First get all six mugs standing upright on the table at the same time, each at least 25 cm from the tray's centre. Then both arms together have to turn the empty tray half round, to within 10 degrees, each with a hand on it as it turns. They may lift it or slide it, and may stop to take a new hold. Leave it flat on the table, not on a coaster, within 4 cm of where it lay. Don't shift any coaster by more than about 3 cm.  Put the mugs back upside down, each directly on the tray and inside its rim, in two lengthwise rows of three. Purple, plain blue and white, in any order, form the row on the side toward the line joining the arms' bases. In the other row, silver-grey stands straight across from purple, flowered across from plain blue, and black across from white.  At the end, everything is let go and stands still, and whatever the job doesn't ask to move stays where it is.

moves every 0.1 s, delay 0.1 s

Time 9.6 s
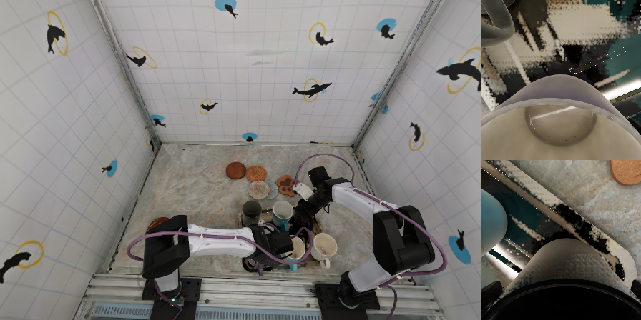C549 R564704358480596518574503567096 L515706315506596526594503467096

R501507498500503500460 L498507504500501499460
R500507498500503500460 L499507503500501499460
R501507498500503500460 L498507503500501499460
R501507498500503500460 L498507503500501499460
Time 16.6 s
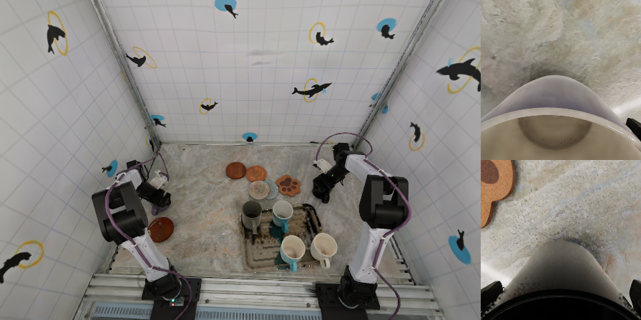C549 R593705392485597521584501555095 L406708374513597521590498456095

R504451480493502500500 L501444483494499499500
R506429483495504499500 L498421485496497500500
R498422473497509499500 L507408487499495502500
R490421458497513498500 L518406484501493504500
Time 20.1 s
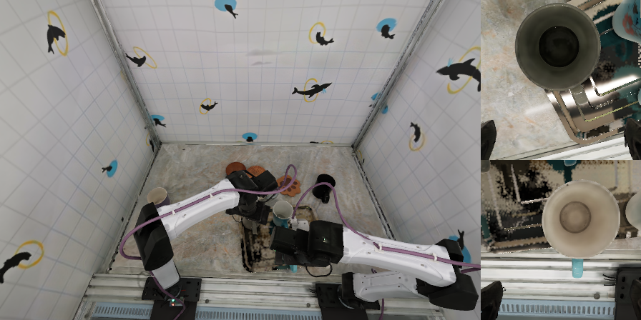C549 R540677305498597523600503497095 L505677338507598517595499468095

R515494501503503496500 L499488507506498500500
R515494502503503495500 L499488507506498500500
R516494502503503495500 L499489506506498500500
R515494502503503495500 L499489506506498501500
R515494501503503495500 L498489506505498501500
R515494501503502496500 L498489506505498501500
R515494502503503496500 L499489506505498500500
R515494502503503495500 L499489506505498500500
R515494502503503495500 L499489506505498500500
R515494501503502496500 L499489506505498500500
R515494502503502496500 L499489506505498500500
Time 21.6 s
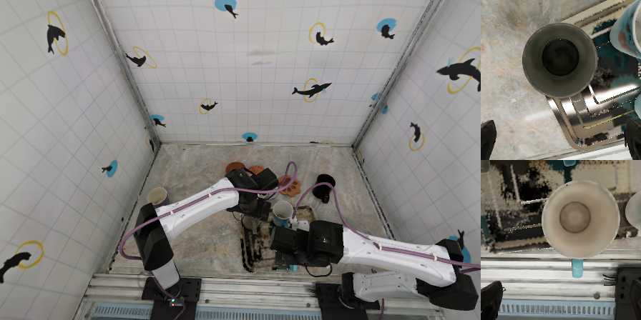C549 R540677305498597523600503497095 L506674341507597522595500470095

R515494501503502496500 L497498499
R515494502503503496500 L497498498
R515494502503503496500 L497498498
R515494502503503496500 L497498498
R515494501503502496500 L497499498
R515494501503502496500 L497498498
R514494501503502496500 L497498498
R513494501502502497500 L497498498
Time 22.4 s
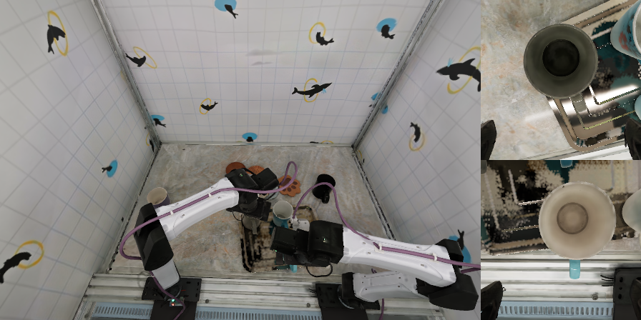C549 R541677305499597523600502496095 L506674341507597523595500470095

R512494501502502497500 L498498499
R511494500502502497500 L498498499
R511494500502502497500 L498498499
R511494501502502498500 L498498499
R510494500502501498500 L498499499
R510494500502501498500 L498499499
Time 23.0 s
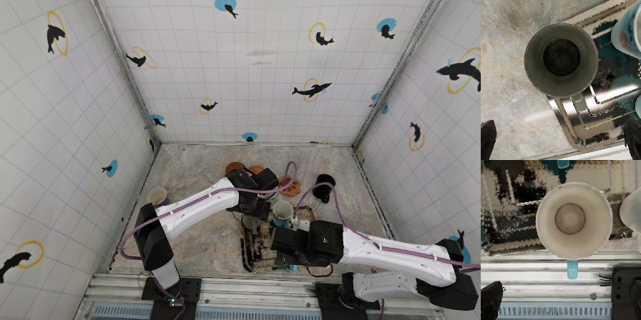C549 R541677305500597523600501496095 L506674341506597523595501470095

R510495500502501498500 L499499499
R510494501502501498500 L499499499
R504503506503500500500 L501511505501501500500
R498511511504499502500 L503524510502502500500
R498517514504499503500 L503533513502502500500
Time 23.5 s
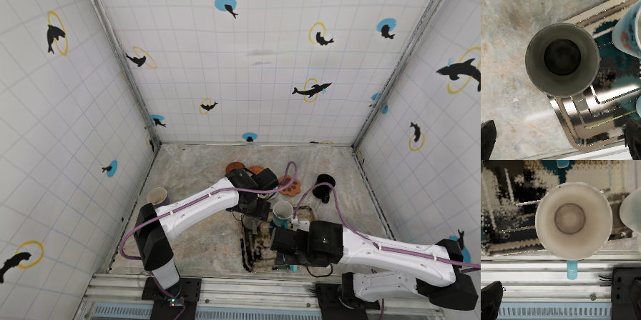C549 R542678305500597523600501496095 L506674341506597523595501470095

R498518516504499503500 L503538515501503501500
R499517516504499503500 L506536517502503500500
R499516515504498503500 L506538519
R499516515504498502500 L504539519
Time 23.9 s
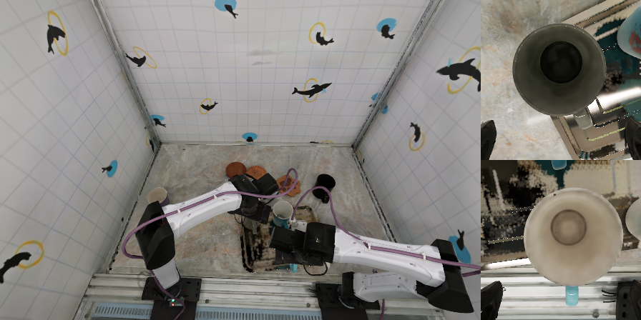C549 R542687309501597524600500495095 L507683342506597523595502468095

R499517515504498502500 L503539520
R499518516503498501500 L503537522501501501500
R499520517503498500500 L502536522
R498519518503498499500 L501534521
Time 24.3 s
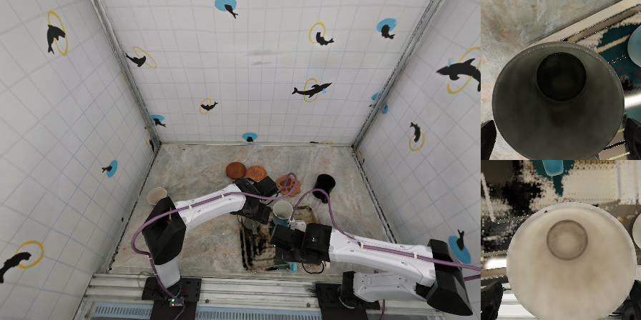C549 R543694312501597524600501495095 L508692347505597524595502468095

R499520518503498499500 L499532519500500502500
R501518518503499499500 L498524513
R503516517502500498500 L498518509
R501509512 L497512506
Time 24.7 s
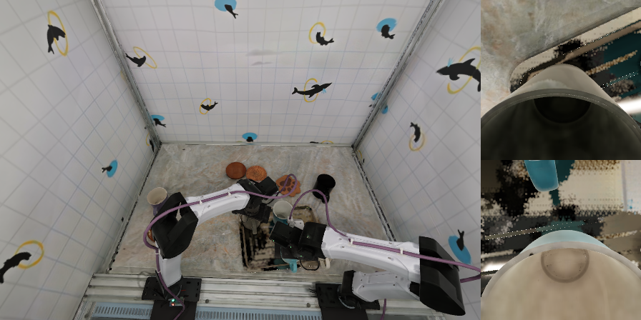C549 R544701316502597525600499495095 L509698350504597523595504469095

R500504508 L496510506
R500500505502498499460 L496510505500501501460
R502500504502499499460 L495510505500501501460
R502500503501499499460 L496510505500501501460
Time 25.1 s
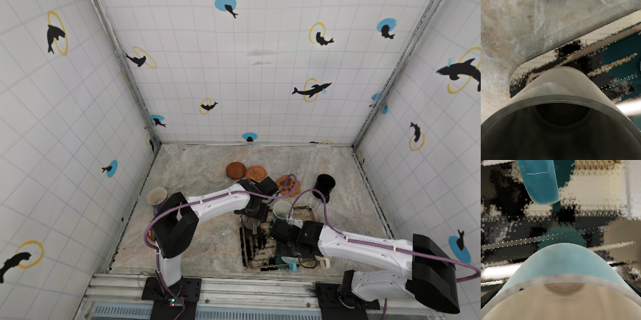C549 R544703318502597525600499495081 L509698351504597524595504469080

R503500502501499498460 L496510504499501501460
R503500502501499498460 L496511504499501501460
R503500502 L496510504
R503500502 L496510504
R511485498499500495490 L491498499497501503490
R519470493497500491490 L486485493494501505490
R517444493497500492490 L490460497496504502490
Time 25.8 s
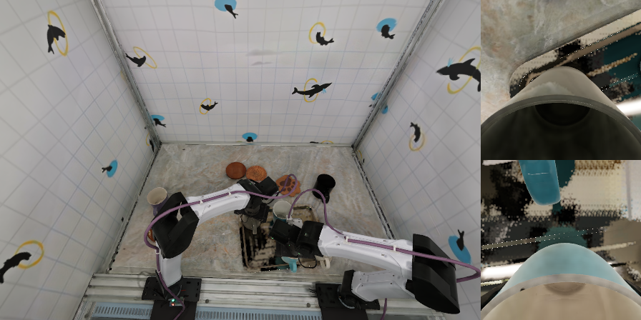C549 R545702318503597524600498495081 L509698351504597523595504469080

R512421495499500495490 L495438502498506499490
R502406500502500501490 L479439514499509496490
R501403502504501503490 L460447521499511495490
R506407498508496509490 L434470522497512498490
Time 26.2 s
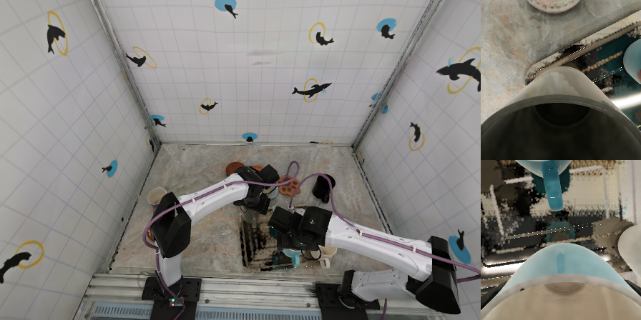C549 R541677319501597526600500495081 L506683355505598522593503464080

R511412495512491514490 L423482520497514499490
R534437504511491509490 L425492517498517498490
R551453517509493505490 L427500515498519497490
R561483529501495495490 L431503516500520496490
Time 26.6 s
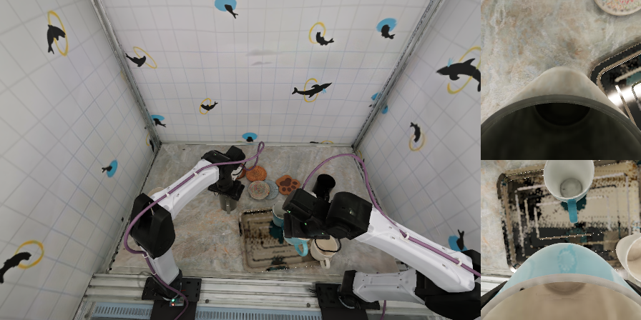C549 R545657321489593534599512500081 L482680364504598518592504461080

R557504530493493489490 L433502519502521495490
R550517534489489490490 L435500523506520494490
R546524538486488492490 L436498529509518493490
R549529541490488497490 L444508528510515493490
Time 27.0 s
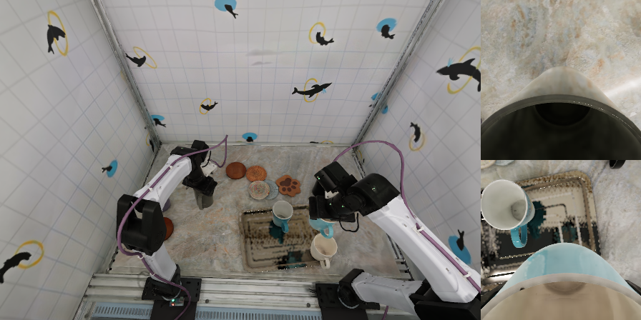C549 R570661334502597525600500492081 L453683372506599514587502451080

R549528544496488501490 L451517526510513494490
R551528546503488503490 L473530518507511495490
R551526550507488503490 L490538511504510494490
R552527554510489503490 L502533508504508494490
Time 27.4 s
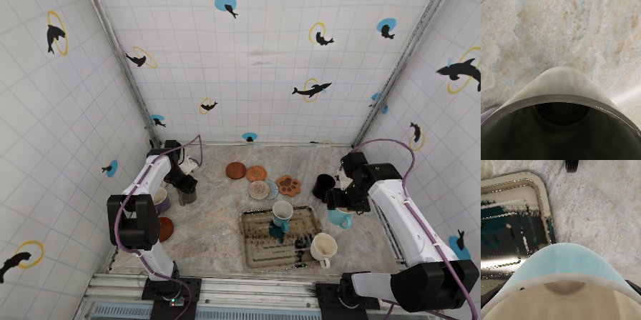C549 R589671344504599516600497492081 L438688376508598517585503448080

R554527557513491502490 L506524509505506494490
R549530553513492501490 L507516512506505494490
R543533548513493500490 L506515512506504495490
R526534536510494501490 L506517508504503495490
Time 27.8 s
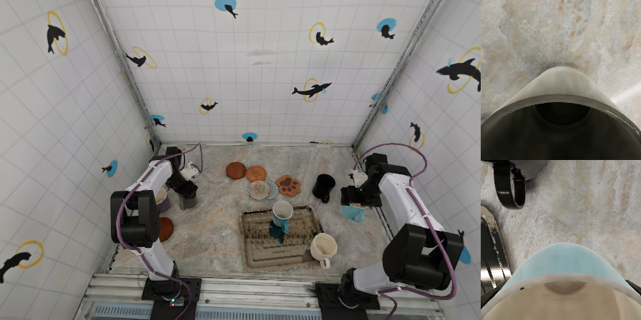C549 R609684355503598518600498493081 L438695376509598517583502444080

R514534526508495502490 L506519504503503495490
R503524520508495502490 L505514503503503495490
R499516517508496502490 L505509505503502495490
R498509517508497502490 L506507505503502495490
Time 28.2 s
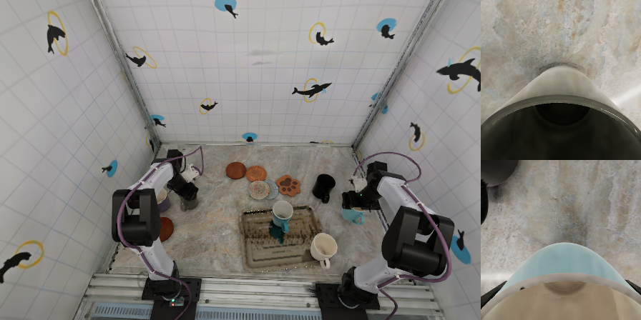C549 R615698358502598518600498496081 L438699376509598517583502444080

R498508516508498502490 L506507503502502495490
R497509513506498502490 L505506503502502495490
R496510510505499503490 L505506503502502495490
R496505510505499503490 L505506503502502495490
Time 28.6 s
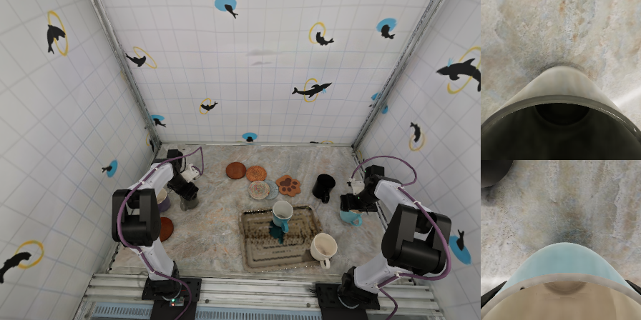C549 R615702358503598520600498497081 L439699376509598518583502444080

R496500511505499503490 L505507502502502495490
R496500511505499503490 L505506502502502495490
R496500510505499503490 L506506502502502495490
R496500510504499503490 L506506502502502495490
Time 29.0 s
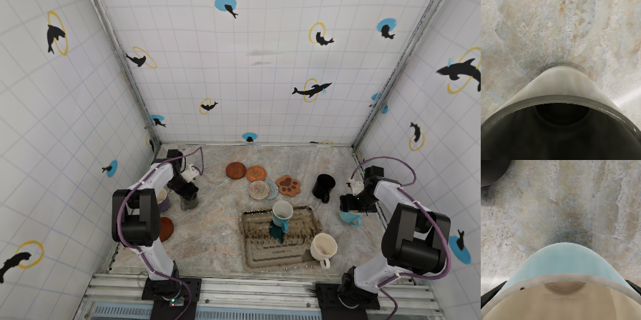C549 R615703359503598520600498497081 L439699376509598518583502444080

R496500509504499503490 L505507502502502495490
R496500509504499503490 L505506502502502495490
R496500509504499503490 L505506502502502495490
R496500509504499503490 L505506502502502495490
R496500509504499503490 L505506502502502495490
R496500508503499503490 L506506502502502495490
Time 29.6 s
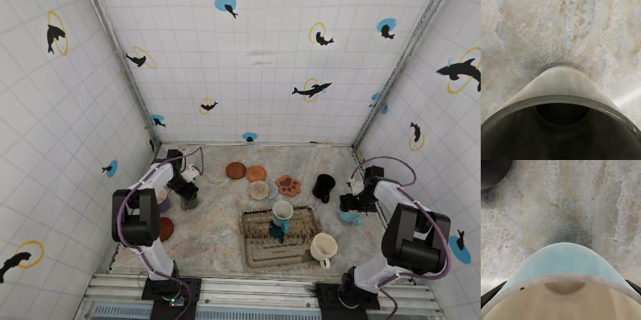C549 R615703359503598521600498497081 L439699376509598518583502444080

R496500507503499502490 L506506502502502495490
R497500505502499502490 L505506502502502495490
R497500504 L505507502501502495490
R497500504 L505506502502502495490
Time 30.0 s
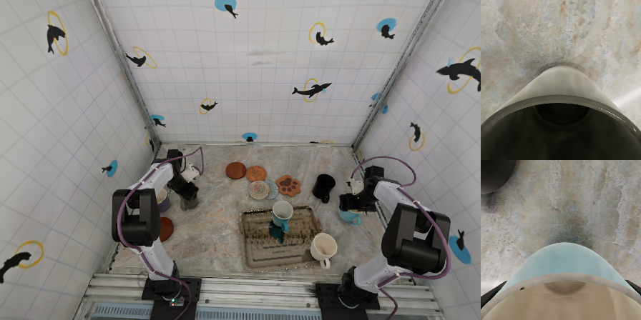C549 R614703360502597523600499497081 L439699376509598518583502444080

R497500504 L505506502502502495490
R497500504 L505506502502502495490
R497500504 L506506502502502495490
R498500503 L505506502502502495490
R498500502 L505506501501502495490
R498500501 L504506500500502496490
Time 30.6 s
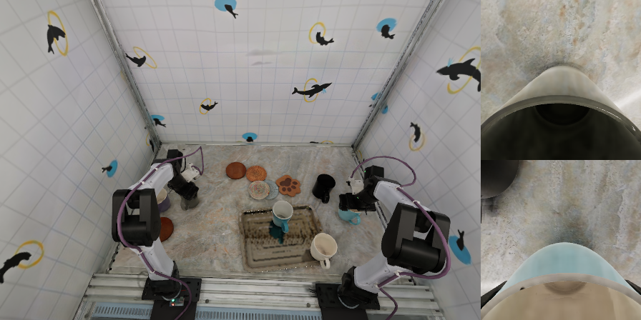C549 R614703361501597524600499498081 L439699377510598519583502444080

R498500501 L504506499500502496490
L504506499500502496490
L504506499500502496490
L504506499500502496490
L504506499500502496490
L504506499500501496490
L503505498499501497490
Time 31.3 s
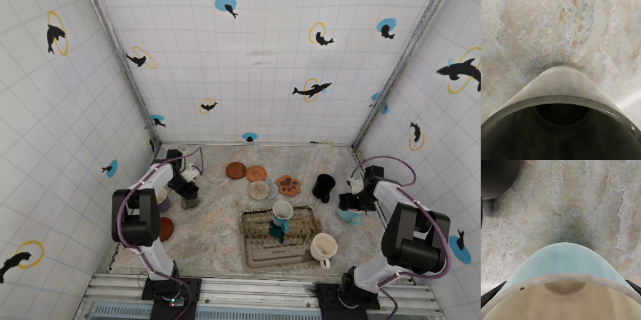C549 R614703361501597524600499498081 L439699378512597520582502443080

L503505497
L503505497
R499500500500500501516 L503505497498500498517
R499500500500500501516 L503505497498500498517
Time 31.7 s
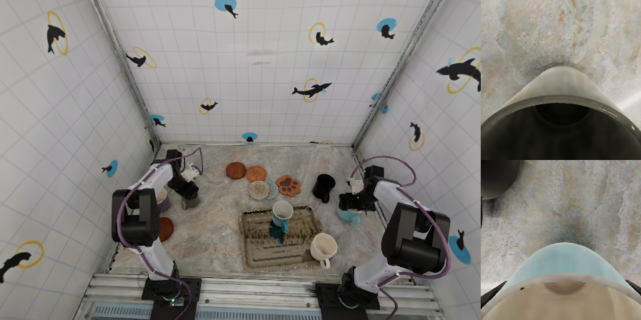C549 R614703361501597524600499498081 L439699378512597520582502442080

R499500500500500501514 L503505497498500498515
R501498499 L501504498
R503497499 L499504498
R503497499 L499503498
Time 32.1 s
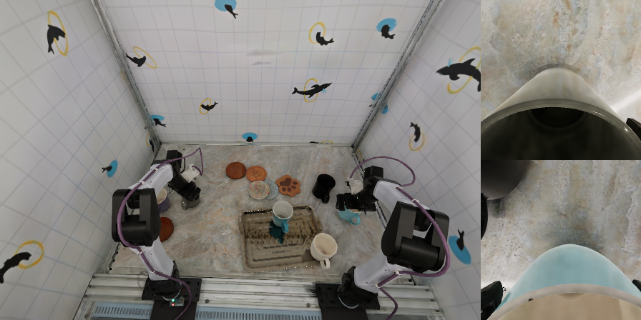C549 R613704361498597524600502498095 L440700377514597520582500442095

R500483489496500499500 L498489489496500500500
R497470478493500500500 L498474479492500500500
R497444477494501500500 L496449480493498500500
R498422477497503499500 L493424484496495501500
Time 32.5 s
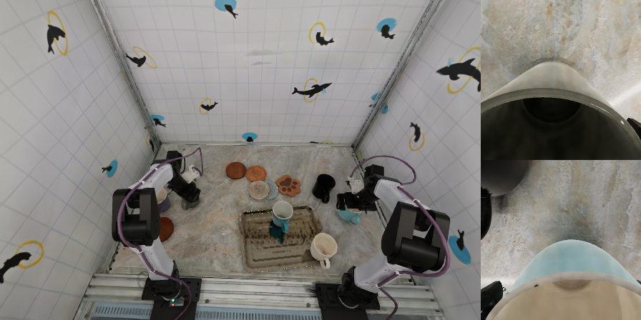C549 R612700360497598520600503498095 L440697375515598514582496442095

R487422464499505498500 L506413488500492501500
R474434447498506498500 L519413484502490502500
R458465424493508499500 L543440473498488502500
R450485416490510498500 L563465465495488503500
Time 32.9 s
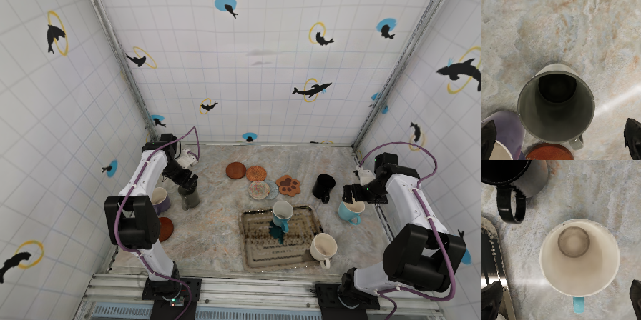C549 R608679355498596527600502497095 L443676377515597520584498446095

R451501412490512497500 L571486460493487504500
R456505415491514495500 L568493463495485505500
R464504425496513494500 L564495466497483505500
R470503433499512494500 L562497468499482506500
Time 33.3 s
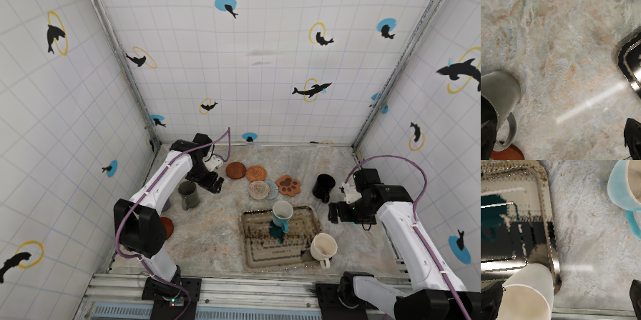C549 R586677333496597523600504499095 L470673367514598514585495448095

R481503446501512494500 L561498470500482506500
R489503456501512494500 L562499474501482506500
R498502468502511494500 L563500479503482506500
R503502476502508494500 L564499481505482505500
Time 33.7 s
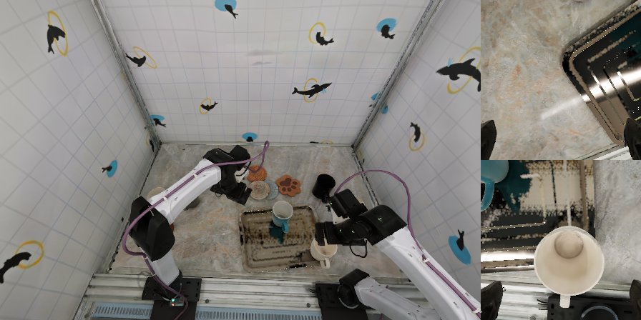C549 R572677318495597523600505502095 L494674355510599513589497454095

R511501485503509494500 L564498481506483505500
R516501492503509494500 L564497482507484504500
R519501496503508494500 L560497485508485503500
R519501497503507493500 L555497486508487502500
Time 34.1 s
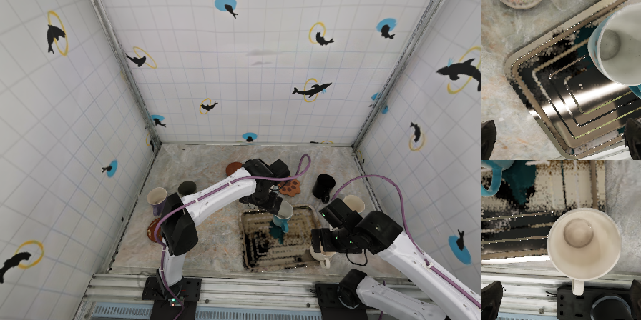C549 R569678314495597523600505500095 L520677346508598515592498461095

R518500497503505493500 L542496489508489501500
R518500497503505493500 L533495492508491500500
R517500497503504494500 L514494496506492501500
R517500497502504494500 L502493501506493502500
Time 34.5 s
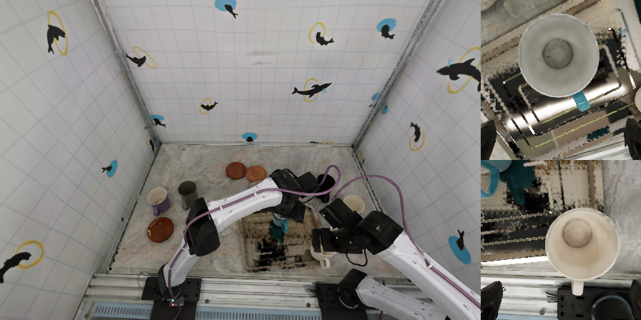C549 R569678314495597523600505498095 L537678340511598519594497466095

R517500497502504494500 L494493504505494503500
R517500497502504494500 L493492505505496504500
R516500496502503494500 L493492504505497504500
R516500496502503494500 L493493505505497504500
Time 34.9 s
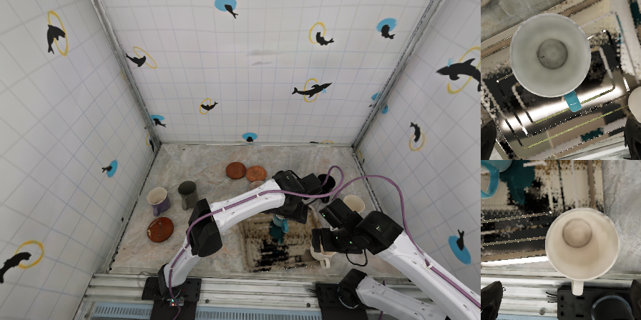C549 R569678314495597523600505498095 L539678340511598519595496468095

R516500496502503494500 L493494504505497504500
R516500496502503494500 L493494504505497504500
R516500497502503494500 L493494504505497504500
R515500497502503494500 L494494504505497504500
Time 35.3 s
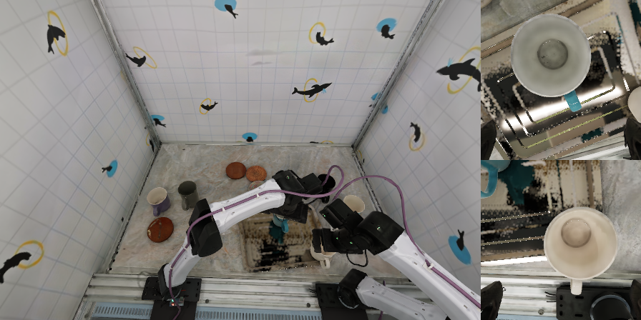C549 R570678313496597523600504498095 L539678340510598519595496468095

R511501499502503495500 L494494504505497503500
R509501500502503496500 L494494504505497503500
R508501500502503497500 L494494504505497503500
R507500500501502497500 L494494504505497503500
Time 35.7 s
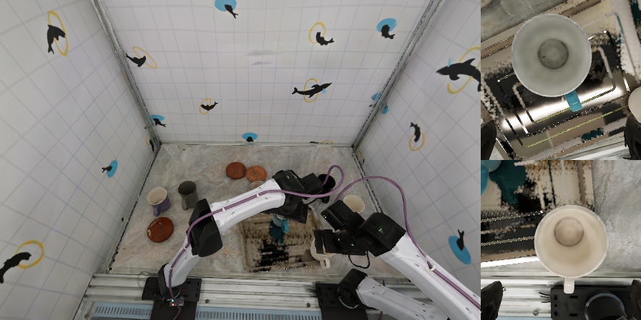C549 R572678313499597524600502497095 L538678340510598519595496469095

R506500500501502497500 L494494504505498503500
R506500500501502497500 L494494504505498503500
R506500500501502498500 L495494503505498503500
R506500500501502498500 L495494503504498503500
